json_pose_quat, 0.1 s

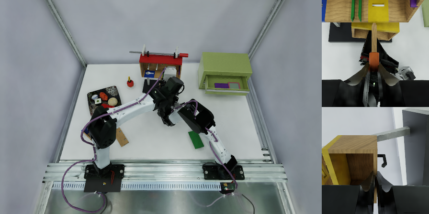R 484 -27 87, 93 -36 -6, 3 23 -97, 5. L 391 -24 192, 86 -8 -50, -9 -100 1, 14. Camera -174 2 951, 51 1 -86, 1 -100 -1
{"right": {"position": [0.484, -0.027, 0.087], "rotation": [0.450, -0.341, 0.642, -0.518], "gripper": 0.005}, "left": {"position": [0.391, -0.024, 0.192], "rotation": [0.025, 0.867, -0.038, 0.497], "gripper": 0.014}}

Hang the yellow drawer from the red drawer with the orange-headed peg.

{"right": {"position": [0.484, -0.027, 0.090], "rotation": [0.455, -0.337, 0.642, -0.518], "gripper": 0.000}, "left": {"gripper": 0.000}}
